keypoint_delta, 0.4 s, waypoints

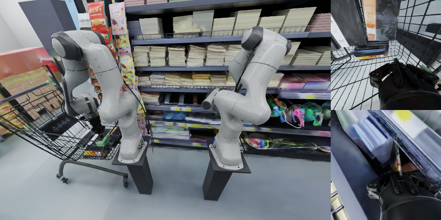R 467 622 1007, 55 32 77, -59 80 9, 20. L -543 690 638, 19 92 -35, 93 -28 -23, 1. Camera 689, -3 58 81, 100 6 0

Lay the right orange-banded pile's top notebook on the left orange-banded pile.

R497498498487503507512473504 L500500500504499499496501501
